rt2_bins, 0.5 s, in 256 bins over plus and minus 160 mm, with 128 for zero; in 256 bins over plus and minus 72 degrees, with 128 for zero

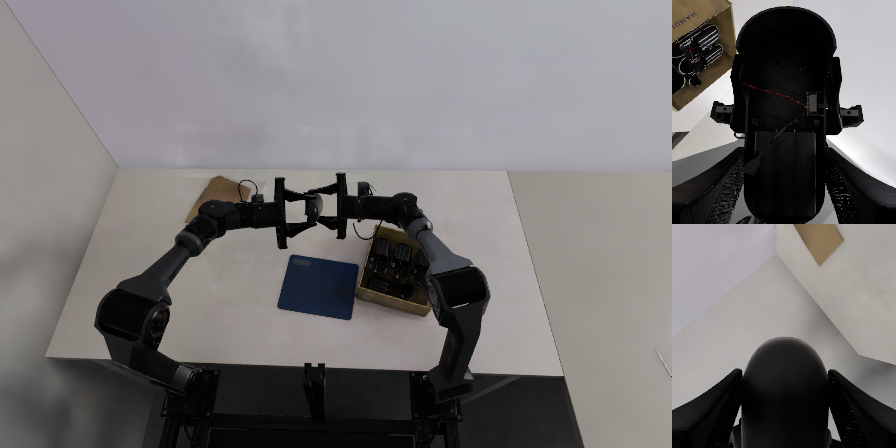R 393 12 275, 22 94 -25, -65 -4 -76, 61. L 343 19 318, 31 -92 -24, 67 3 74, 57. Camera -166 -36 1053, 54 -1 -84, 2 -100 2

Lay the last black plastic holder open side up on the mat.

0 125 115 130 128 129 128 53 130 129 127 129 128 129 154
